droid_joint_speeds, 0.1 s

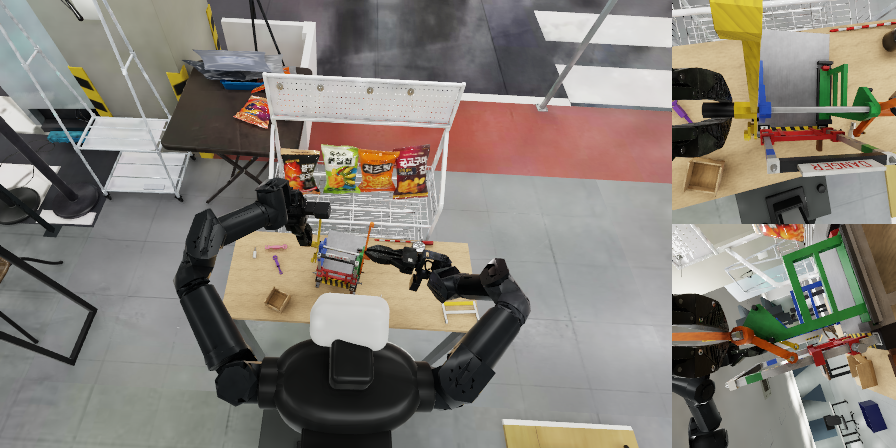R joints -93 -45 150 -87 64 49 -55, 475 -91 241, 21 98 0, -93 20 31, 10. L joints 74 147 66 -84 41 29 -63, 514 120 223, -10 -25 -96, -98 21 4, 18. Camera -125 42 1408, 52 -1 -85, 2 -100 3

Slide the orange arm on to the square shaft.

[0.00, -0.01, 0.00, 0.02, 0.00, 0.01, 0.00, 1.00, 0.00, 0.00, 0.00, 0.00, 0.00, 0.00, 0.00, 1.00]
